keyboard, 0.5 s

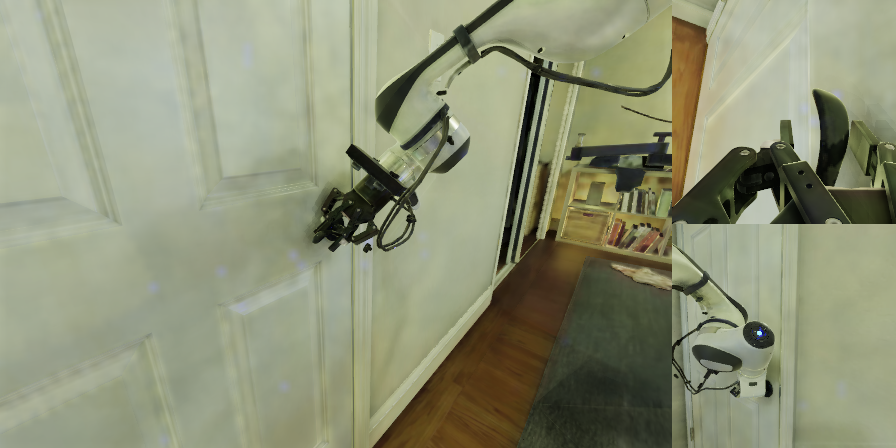R -26 209 546, -73 66 -19, -62 -51 60, 46. Camera 343, -1 31 95, 100 3 0

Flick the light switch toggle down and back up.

> d49 r43 w13
